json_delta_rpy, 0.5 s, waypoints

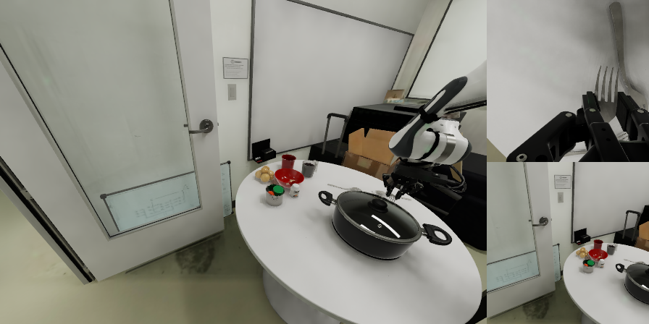R 492 -229 74, 2 0 -100, 95 32 2, 24. Camera 410 657 537, 72 -51 -47, -57 -82 1

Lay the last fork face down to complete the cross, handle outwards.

{"arm": {"position": {"x": 118.3, "y": -82.2, "z": -10.4}, "rotation": {"roll": 0.5, "pitch": 1.5, "yaw": 18.7}, "grip": 0.01}}
